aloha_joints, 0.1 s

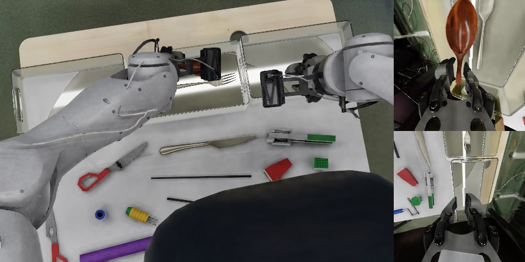R joints -10 -32 -12 -101 -47 -27 40, 411 -210 159, 22 25 -94, 98 -4 21, 18. L joints 20 -80 15 -56 60 -18 -31, 510 41 64, 38 -18 -91, -91 11 -41, 17. Camera 187 34 1117, 16 -2 -99, -15 -99 0
[0.341, -1.397, 0.270, -0.969, 1.050, -0.320, -0.547, 0.14, -0.171, -0.566, -0.210, -1.763, -0.820, -0.479, 0.696, 0.15]

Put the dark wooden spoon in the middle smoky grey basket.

[0.394, -1.464, 0.294, -0.834, 1.078, -0.317, -0.476, 0.00, -0.172, -0.566, -0.213, -1.763, -0.822, -0.481, 0.693, 0.15]
